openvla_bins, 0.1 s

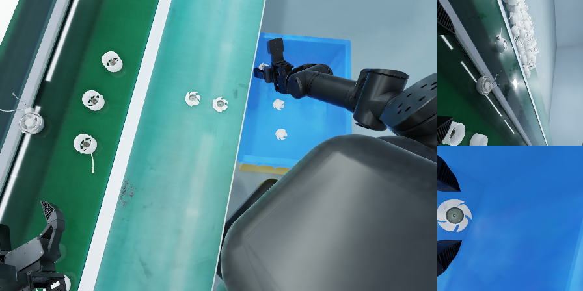R 188 -313 1115, -16 -39 91, 96 -27 5, 61. L -440 142 619, -49 -74 46, 86 -49 12, 94. Camera 766, 0 -22 -98

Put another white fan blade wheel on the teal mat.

128 128 129 128 128 128 165 128 128 128 128 128 128 255
